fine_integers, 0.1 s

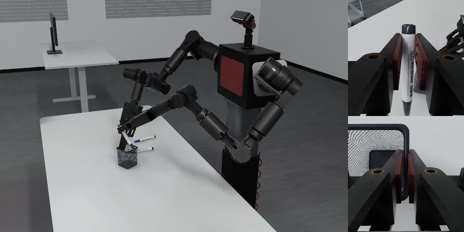R 592 -12 90, 36 21 -91, 51 -86 0, 5. L 611 113 239, 48 -71 -52, -78 -62 13, 13. Camera 935 1678 875, -32 -88 -34, -94 34 0
59164,-1170,9034,-28577,-7814,-6298,513,61136,11258,23935,21600,-9510,11208,1337

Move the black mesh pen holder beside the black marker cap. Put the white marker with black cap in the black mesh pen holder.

59076,-1051,8455,-28578,-7800,-6282,0,61131,11253,23935,21598,-9510,11206,0
